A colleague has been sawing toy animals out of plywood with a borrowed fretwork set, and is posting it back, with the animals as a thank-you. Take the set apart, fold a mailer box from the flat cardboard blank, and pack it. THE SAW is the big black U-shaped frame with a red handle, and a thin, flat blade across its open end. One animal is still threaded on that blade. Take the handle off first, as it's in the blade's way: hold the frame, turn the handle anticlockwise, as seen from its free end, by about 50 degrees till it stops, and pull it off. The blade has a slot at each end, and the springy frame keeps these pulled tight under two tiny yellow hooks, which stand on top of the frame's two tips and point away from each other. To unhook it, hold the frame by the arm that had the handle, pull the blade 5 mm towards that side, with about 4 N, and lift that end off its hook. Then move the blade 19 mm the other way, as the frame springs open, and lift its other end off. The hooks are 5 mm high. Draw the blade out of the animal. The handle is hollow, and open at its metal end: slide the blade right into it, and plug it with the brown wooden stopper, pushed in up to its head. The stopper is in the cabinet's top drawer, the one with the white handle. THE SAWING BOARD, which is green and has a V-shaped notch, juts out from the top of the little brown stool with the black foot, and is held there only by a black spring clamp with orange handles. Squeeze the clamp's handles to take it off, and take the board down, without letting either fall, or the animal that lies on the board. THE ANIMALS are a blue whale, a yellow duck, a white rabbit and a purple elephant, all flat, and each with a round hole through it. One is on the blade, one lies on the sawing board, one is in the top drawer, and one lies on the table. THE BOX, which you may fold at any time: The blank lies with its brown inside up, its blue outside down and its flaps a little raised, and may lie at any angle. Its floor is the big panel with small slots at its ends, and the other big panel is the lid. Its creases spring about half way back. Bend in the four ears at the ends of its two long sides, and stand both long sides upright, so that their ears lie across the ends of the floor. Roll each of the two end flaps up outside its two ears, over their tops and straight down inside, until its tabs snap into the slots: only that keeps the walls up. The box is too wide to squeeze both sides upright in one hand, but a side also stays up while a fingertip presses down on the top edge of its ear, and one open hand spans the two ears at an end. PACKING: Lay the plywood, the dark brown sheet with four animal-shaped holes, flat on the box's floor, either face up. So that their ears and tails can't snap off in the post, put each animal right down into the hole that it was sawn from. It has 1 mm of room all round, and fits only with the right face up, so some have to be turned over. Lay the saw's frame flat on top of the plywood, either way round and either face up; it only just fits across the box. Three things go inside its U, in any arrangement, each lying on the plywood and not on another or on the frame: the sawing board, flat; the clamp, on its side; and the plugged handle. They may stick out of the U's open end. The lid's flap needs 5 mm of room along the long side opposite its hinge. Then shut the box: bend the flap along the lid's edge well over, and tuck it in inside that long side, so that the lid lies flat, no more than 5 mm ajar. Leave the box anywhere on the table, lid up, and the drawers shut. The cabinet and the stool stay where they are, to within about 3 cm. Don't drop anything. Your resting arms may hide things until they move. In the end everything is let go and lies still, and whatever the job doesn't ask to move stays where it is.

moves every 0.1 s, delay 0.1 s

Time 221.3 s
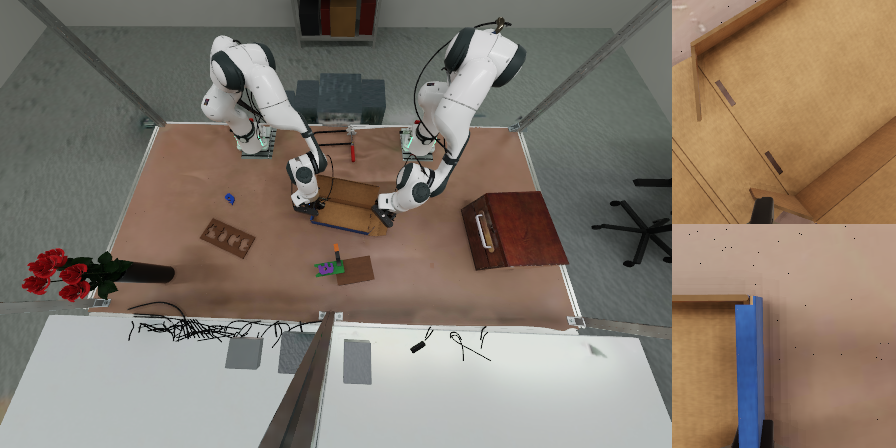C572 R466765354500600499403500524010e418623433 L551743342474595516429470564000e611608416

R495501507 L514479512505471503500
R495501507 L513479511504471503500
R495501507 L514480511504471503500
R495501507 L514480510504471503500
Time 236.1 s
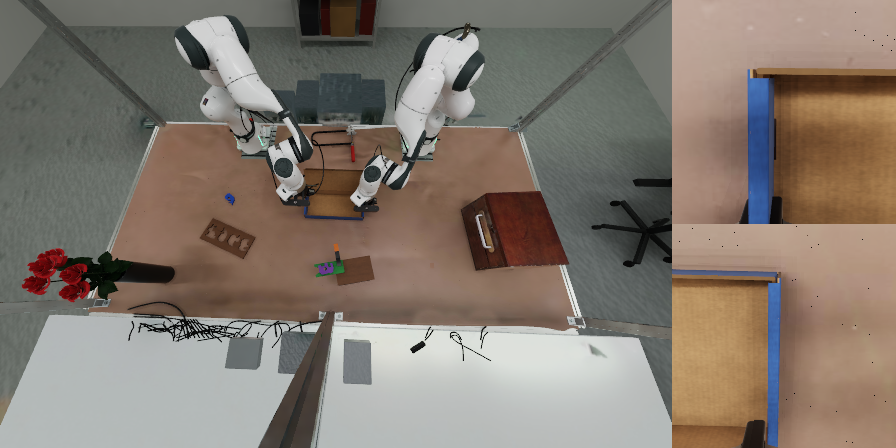C572 R456739364505598520400504505000e400608436 L534764358500600501400500502010e588615421

R544484494525504491500 L496498498
R546489492525503492500 L497498498
R547494493524503492500 L497498498
R548496493524502492500 L499499499
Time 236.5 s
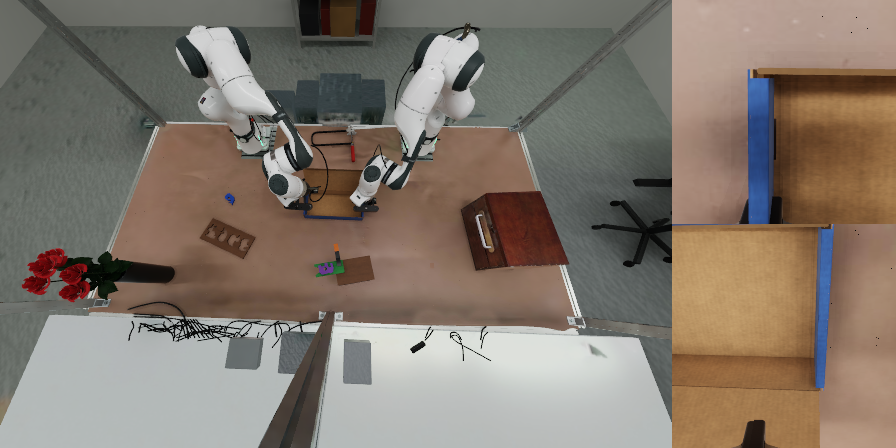C572 R464728366515589544401511512000e400612429 L533763358500600501400500502010e588615421

R544503501520502493500
R539509509516501494500
R530519521510501496500
R524524532506501498500
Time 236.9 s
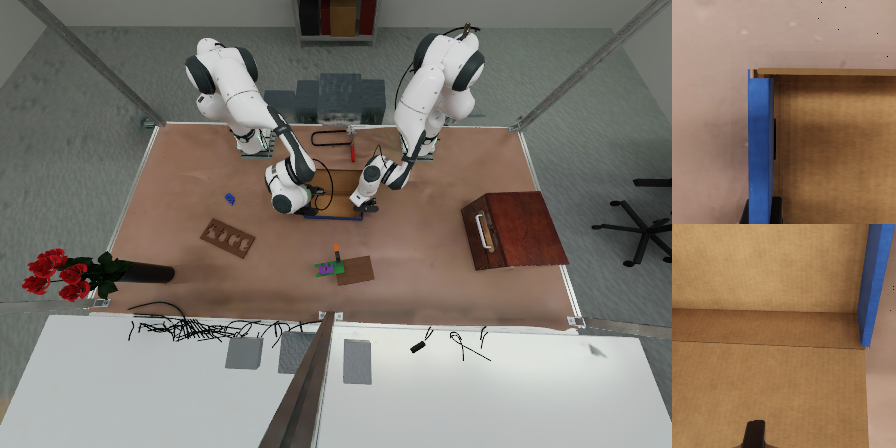C572 R473725368521577561402515516000e404619421 L533763358500600501400500502010e588615421

R519528539503501499500
R516531543
R514532545500503498500
R512530546500503498500
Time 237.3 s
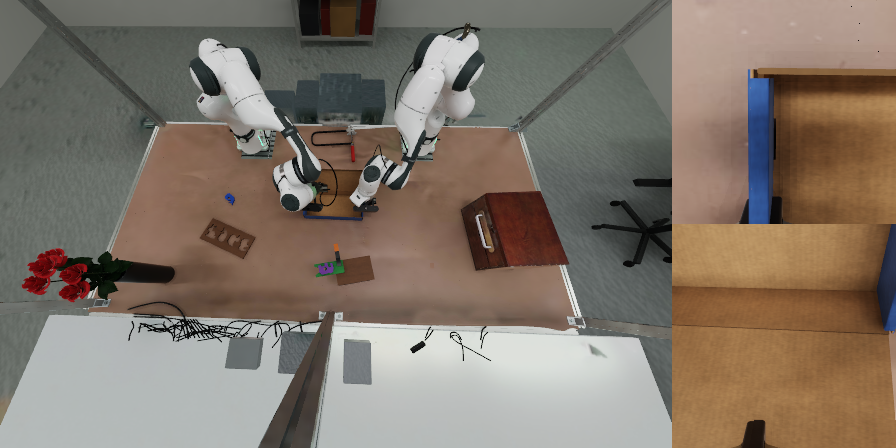C572 R476732379520575564402514514000e406619423 L533763358500600501400500502010e588615421

R509528545499503498500
R508527542499503498500
R507529536499503498500
R507531530499503498500e502498506
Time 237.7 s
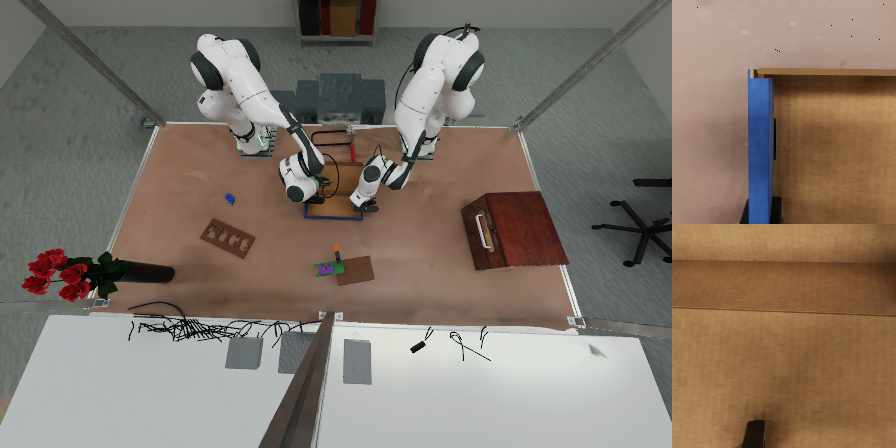C572 R477739392519575564402514514000e407617426 L533763358500600501400500502010e588615421

R507533524499504498500e504502502
R507534520500504498500
R506525513500504498500
R506518506500504498500
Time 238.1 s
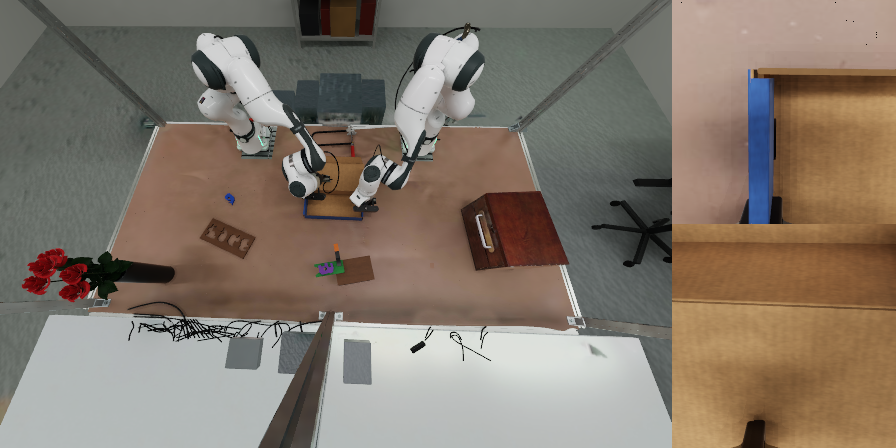C572 R477746399520575563402514514000e407617427 L533763358500600501400500502010e588615421

R507501493500504498500
R507486483500503498500
R507484482500503498500
R506474478500503498500
